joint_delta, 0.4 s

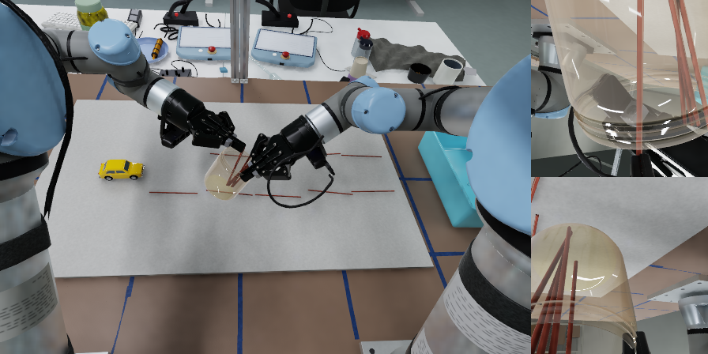R joints 91 -74 111 -94 -36 50, 429 -16 170, -33 80 -50, -92 -38 0, 4. L joints -92 -122 -86 -128 31 -34, 474 0 216, -50 -83 -23, 86 -46 -22, 2. Camera 4 2 711, 61 -9 -79, -5 -100 7

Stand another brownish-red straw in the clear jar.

R500500500500500500496 L500499499501500499498
